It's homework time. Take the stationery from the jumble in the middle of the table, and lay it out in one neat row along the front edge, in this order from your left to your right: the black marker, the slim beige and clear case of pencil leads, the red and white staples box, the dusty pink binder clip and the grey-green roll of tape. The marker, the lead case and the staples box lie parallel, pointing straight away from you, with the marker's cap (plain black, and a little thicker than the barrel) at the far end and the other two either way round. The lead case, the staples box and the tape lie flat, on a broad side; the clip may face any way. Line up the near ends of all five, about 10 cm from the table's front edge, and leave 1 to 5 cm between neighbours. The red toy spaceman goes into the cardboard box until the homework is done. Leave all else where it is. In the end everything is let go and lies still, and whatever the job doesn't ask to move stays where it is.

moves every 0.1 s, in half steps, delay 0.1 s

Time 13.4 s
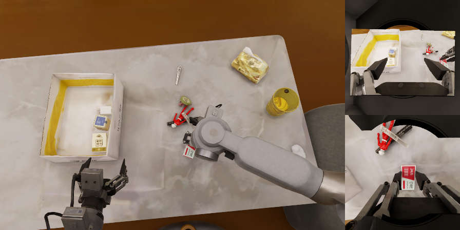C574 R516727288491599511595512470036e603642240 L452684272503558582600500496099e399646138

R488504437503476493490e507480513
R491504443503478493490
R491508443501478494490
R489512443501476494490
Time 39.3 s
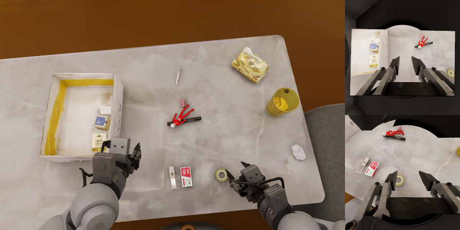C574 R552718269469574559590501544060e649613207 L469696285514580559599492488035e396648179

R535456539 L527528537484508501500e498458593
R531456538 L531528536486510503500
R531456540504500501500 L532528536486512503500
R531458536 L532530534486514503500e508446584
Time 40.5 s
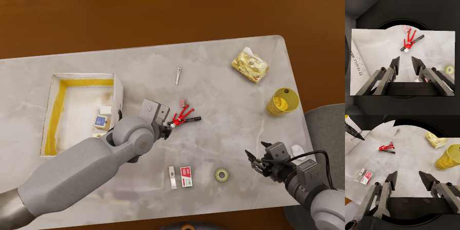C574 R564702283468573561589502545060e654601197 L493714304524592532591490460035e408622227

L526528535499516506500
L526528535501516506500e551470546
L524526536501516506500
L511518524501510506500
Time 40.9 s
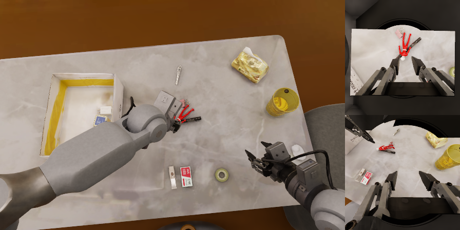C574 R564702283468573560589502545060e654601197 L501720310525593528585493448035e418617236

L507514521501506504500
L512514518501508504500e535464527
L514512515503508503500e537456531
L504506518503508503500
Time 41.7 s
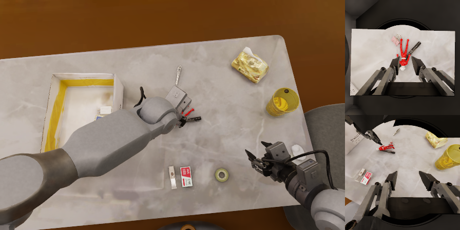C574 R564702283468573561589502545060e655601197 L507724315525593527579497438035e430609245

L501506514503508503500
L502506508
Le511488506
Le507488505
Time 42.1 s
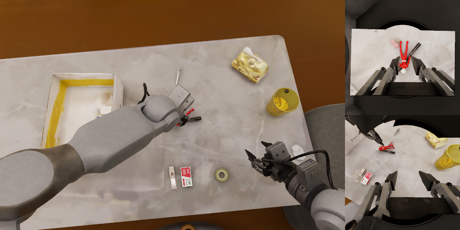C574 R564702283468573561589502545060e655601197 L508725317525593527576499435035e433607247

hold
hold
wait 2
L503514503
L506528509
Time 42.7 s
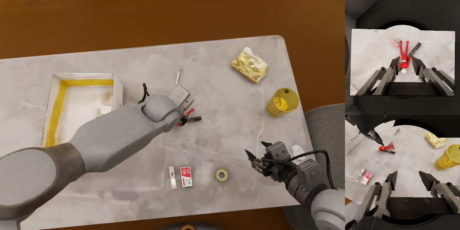C574 R564702283468573561589502545060e655601197 L508726317525593527576499435035e435606247

L508544508
L507548513
L505542511e534522507
L503536512e529518504
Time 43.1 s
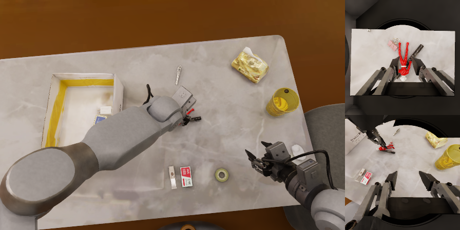C574 R564702283468573561589502545060e655601197 L510733319525593527575499434035e440611248

L500524508
L498524498
L498512498498500500474
L500504500500500500474
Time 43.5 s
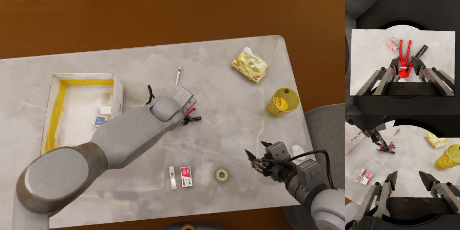C574 R564702283468573561589502545060e655601197 L511738321525593527576499435031e444614249

L498504498500500502483
L500504498500500502486
L500504498500500500486
L499504496500500500486
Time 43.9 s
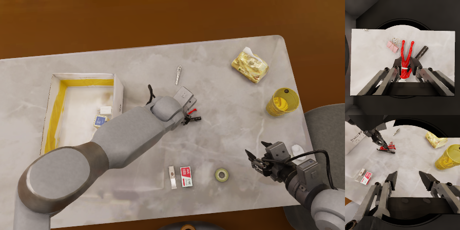C574 R564702283468573561589502545060e655601197 L511738321524593527576499435024e444614249

L498492490
L497478484
L500470484
L505468485
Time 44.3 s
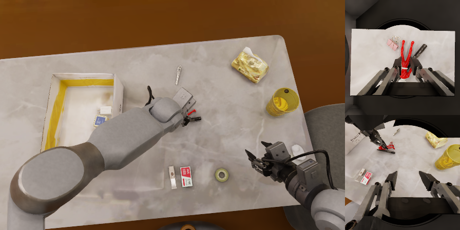C574 R564702283468573561589502545060e655601197 L510735319524593528576500435024e442612248

L504470483
L500470484
L502482489
L503494495e502488502
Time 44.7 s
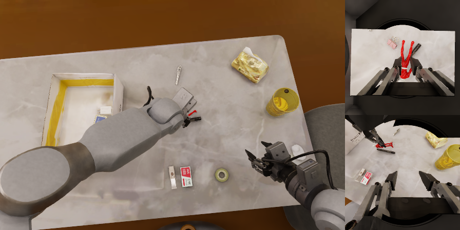C574 R564702283468573561589502545060e655601197 L510730317524593528576500435024e438608248

Le505492503
hold
hold
hold
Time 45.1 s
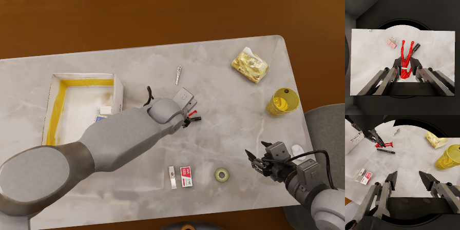C574 R564702283468573561589502545060e655601197 L510729316524593527576500435024e438606248

L489488498500498500490
L477476499500494500490
L466464501502490500490
L466458501502490500490
L467456497502492500490e472458492
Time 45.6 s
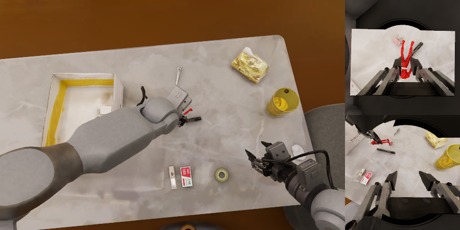C574 R564702283468573561589502545060e655601197 L505724316523593529579500439024e433602247

L467456499502492500490e476452493
L461458498502492502490
L459458499500492502490
L463458498500492500490
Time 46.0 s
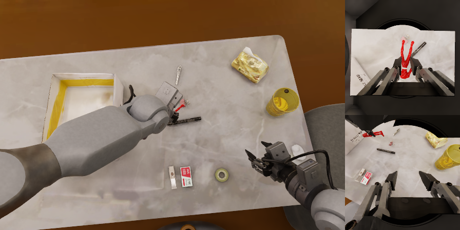C574 R564702283468573561589502545060e655601197 L497715317520593532583501444024e427594245

L463456500502492500490
L463458498502492500490e480450486
L463458498502492500490e487444487
L457462499502492502490
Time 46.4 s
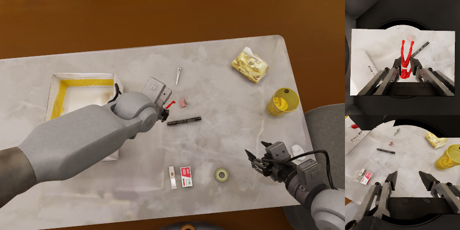C574 R564702283468573561589502545060e655601197 L489706317519592534586501449024e421587241

L452466498502492502490
L451470499502492500490
L451472499502492500490
L446478498502492500490e481466480
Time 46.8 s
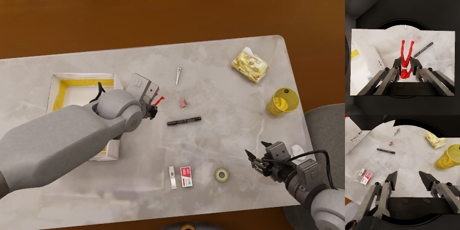C574 R564702283468573561589502545060e655601197 L479699317517592537589502455024e416580237

L446480498502492500490e485464481
L443484500502490502490
L443490500502490500490
L444494498502492500490
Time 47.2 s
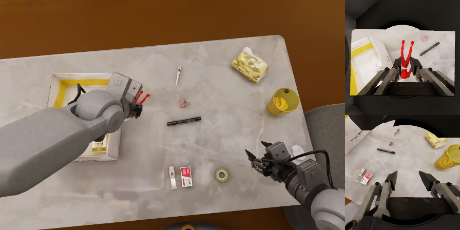C574 R564702283468573561589502545060e655601197 L468696317514591539592502461024e411575232

L440494499502492500490
L444496498502492500490
L443498500504490499490e481490480
L443498500504492499490e483488479
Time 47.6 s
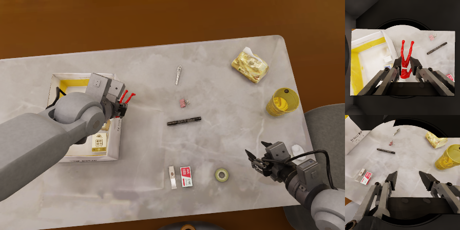C574 R564702283468573561589502545060e655601197 L456695317512590541594502467024e406574227

L440498499502492500490
L441498501502490500490
L441496503502490500490
L439496503504492499490
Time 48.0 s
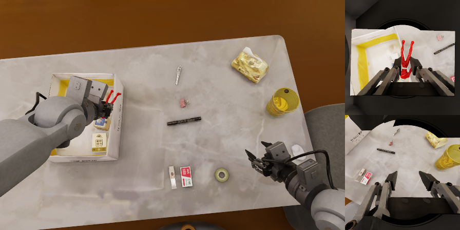C574 R564702283468573561589502545060e655601197 L445694316510589543596502473024e402573223

L439496501504492499490
L438498499502490500490
L441496503504492499490
L439496503504492499490
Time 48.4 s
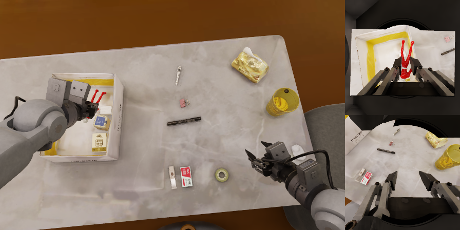C574 R564702283468573561589502545060e655601197 L433694317509588546598502478024e397574218

L437498502502490500490
L439500503504490499490
L439502501504490499490
L440514499502492500490
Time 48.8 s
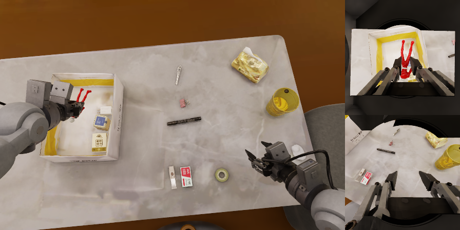C574 R564702283468573561589502545060e655601197 L421694317506587549599501485024e394575213

L443522502504492499490
L449536499504490499490
L456544495502490500490
L471552496502492500490
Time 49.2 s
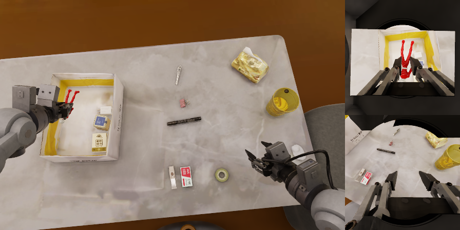C574 R564702283468573561589502545060e655601197 L411698317504586551600501491024e392578212

L477556499502492498490
L487560497502492498490
L492556502504490499490e500546508
L496558499e500548508
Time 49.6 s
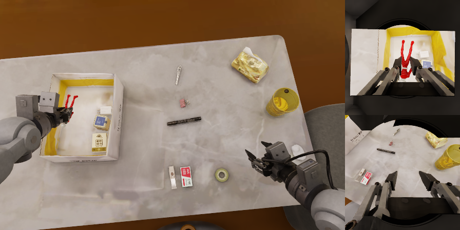C574 R564702283468573561589502545060e655601197 L407710317502585553600499497024e392585214

L498560498
L496558501
L498556502
L496554501
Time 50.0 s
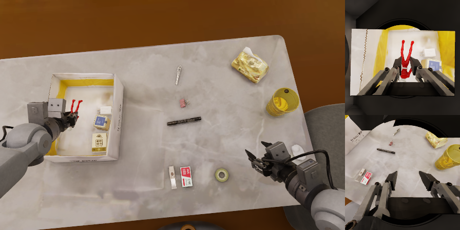C574 R564702283468573561589502545060e655601197 L407722317502584554600499498024e393593217

L496546499
L496536501
L497528503e502528502
L498524502e502526498
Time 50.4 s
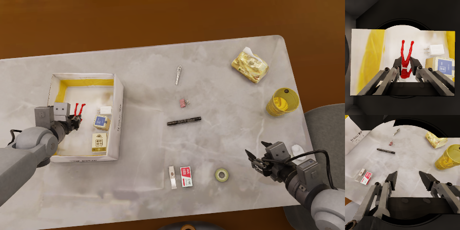C574 R564702283468573561589502545060e655601197 L407730317501584554600499498024e396599220

L498522498
L496518499
L500514502
L500512500
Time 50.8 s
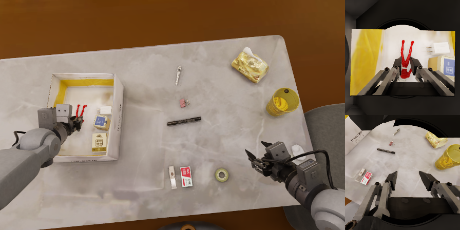C574 R564702283468573561589502545060e655601197 L407734317501584554600499499024e396603220

L500514500
L500514500
L500508500500500500515
L498502500500500500515
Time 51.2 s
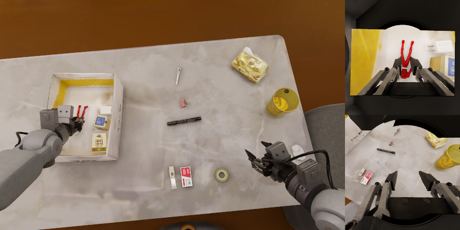C574 R564702283468573561589502545060e655601197 L407737317501584554600500498025e397604221

L500500502500500500512
hold
hold
hold
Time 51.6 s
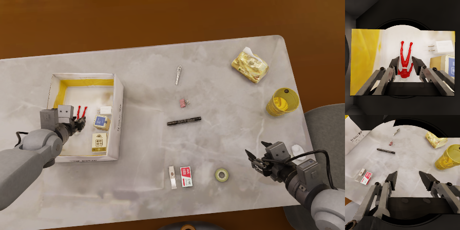C574 R564702283468573561589502545060e654601198 L407737317501584554600500498037e397604221

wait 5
R487506507499492494466 L498484500
R475510516497486486466 L500468500
R459512527496480480476 L498450502
R452514531495478477493 L502444498
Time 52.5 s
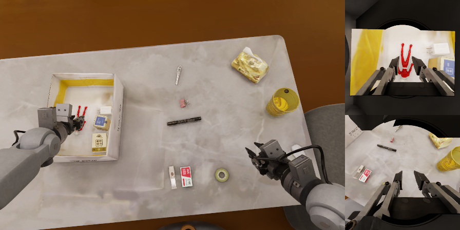C574 R561704284470577556586497551030e653603202 L407732317501584554600500499037e396602220

R449514536497476476500 L502440498
R448516534495474479500 L504440499
R452516533493474479500 L504440499e479476468
R452516535493474477500 L502440500e478480464
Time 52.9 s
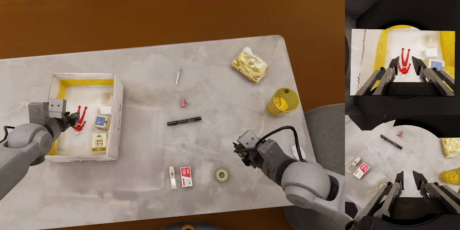C574 R551708289474584547573486566027e645609217 L406721317501585553600500499037e392594215

R450518536493474479500 L504438501503504497500
R452520533493474479500 L507436503503508497500
R460522533493472477500 L506440499503508497500
R462522533491470477500 L507440496503510497500
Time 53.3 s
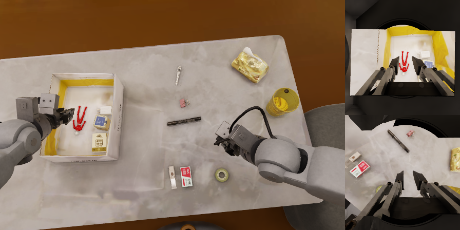C574 R540712295478590537556481580027e631605237 L407708317503584555600499495037e388590208

R465522534491472479500 L513446487502510498500
R463520537491472479500 L519446484503508497500
R461520537491472479500e385448564 L531454475503508495500e479494453
R462518539492472481500 L538462467503508497500e481498453
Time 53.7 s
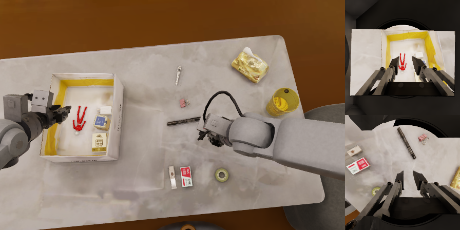C574 R530717300484596524535482592027e611593254 L409697315508583556599498489037e385585201

R462520539492470483500 L546472465503510497500
R460520540491470486500e374470534 L551480464503510497500
R458518540489472486500e369474527 L548494457503510497500
R463516547490472484500 L550498456503510497500
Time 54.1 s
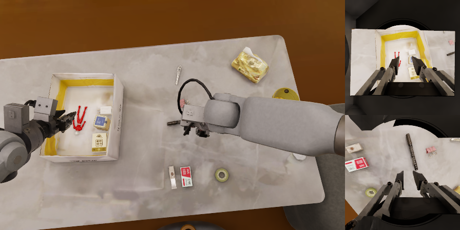C574 R520721304490599512511489599027e587587262 L417692308513581557598497483037e382585193

R463518545491470488500 L550500456503508497500
R461518537490470490500 L550500458503508497500
R472516531492476490500 L550502456503510497500
R476512530494482493500 L550500458503510497500
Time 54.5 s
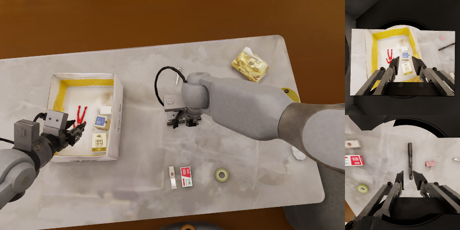C574 R512724310497600502488498599027e566589264 L426692299517579559597496477037e380586187

R488508519497490497500e479532498 L548500459503508497500
R499502513e506522501 L543500462503508497500e494516471
L531500473502506498500e495514479
L526502478502504498500
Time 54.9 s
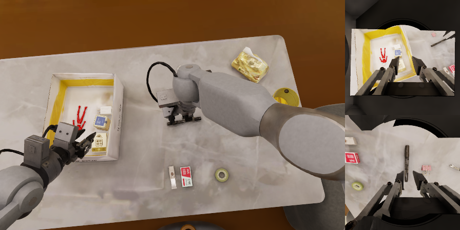C574 R510725313499600500482500598027e561594264 L434692292521578559596495472037e378588182

L524500480
L522502479502504498500
Re513514501 L519500484
Re515516501 L512502487
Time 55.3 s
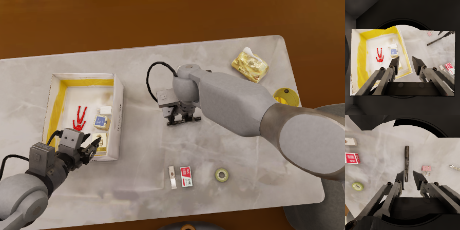C574 R511725313500600500482500598027e561595264 L438692288524576560595495469037e378589180

R495502497 L512502487502504500500
R496500499 L512502487
L513504485502504498500
L513500487
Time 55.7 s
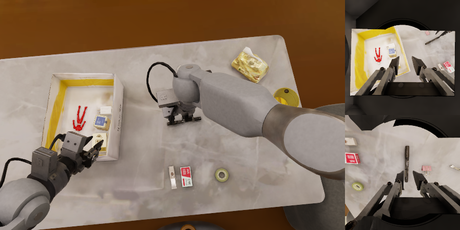C574 R510726313499600500482500598027e563597264 L440692286525576561594495467037e378590178

L508504490
Re510510500 L505502495
Re510510500
R497500497
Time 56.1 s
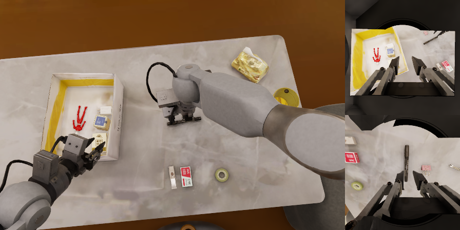C574 R510725313500600500482500598027e563597264 L442692285526575561594495466037e378590178

hold
hold
hold
hold
